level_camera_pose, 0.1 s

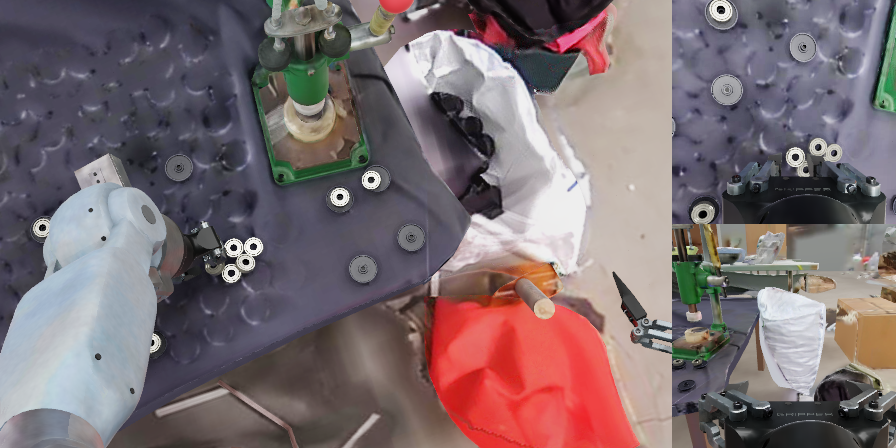R 335 1105 238, -43 29 85, 89 0 45, 103. L -143 1195 242, 19 97 12, 88 -23 41, 28. Camera 1215, 0 97 23, 100 0 0
R584776310457529585589500545103 L464799310519597512588477541028

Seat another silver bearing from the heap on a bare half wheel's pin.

L465800310520597513588477541028
